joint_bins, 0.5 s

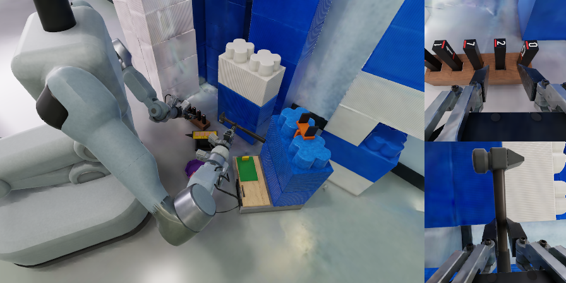R joints -20 42 -71 86 -31 -9 45, 495 -50 290, 71 70 0, 0 0 100, 14. L joints 52 -45 43 -98 -70 -23 -68, 377 267 104, 68 32 -66, 43 -90 1, 40. Camera 160 -642 1022, 21 58 -79, 94 -35 0

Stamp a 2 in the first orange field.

128 128 128 128 128 128 128 0 123 123 125 147 119 129 143 102
